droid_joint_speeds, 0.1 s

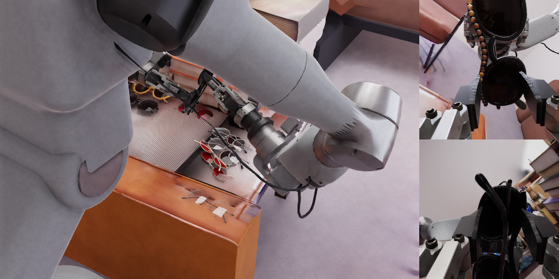R joints -23 52 -67 63 113 25 -74, 417 -4 270, 25 92 30, 76 0 -65, 38. L joints 39 -49 24 -72 -62 15 67, 373 17 224, -5 -99 -11, -71 -5 70, 36. Camera -392 -536 864, 65 43 -63, 55 -83 1

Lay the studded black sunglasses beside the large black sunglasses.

[-0.01, -0.02, 0.02, 0.02, 0.02, 0.02, 0.05, 0.41, 0.00, -0.01, 0.02, -0.02, 0.00, 0.00, 0.01, 0.77]
